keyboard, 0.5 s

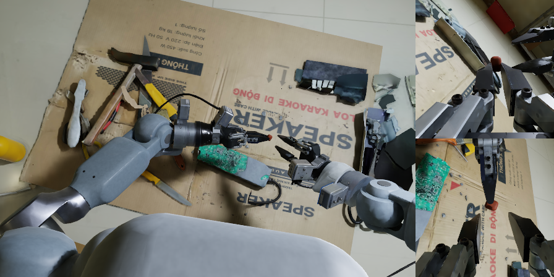R 187 953 207, -57 59 58, 11 -65 76, 31. L 153 972 225, 99 15 -1, 11 -75 -65, 9. Camera 1176, 0 97 22, 100 0 0

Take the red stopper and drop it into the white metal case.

R> a7 f8 w6 L> d2 r1 x9
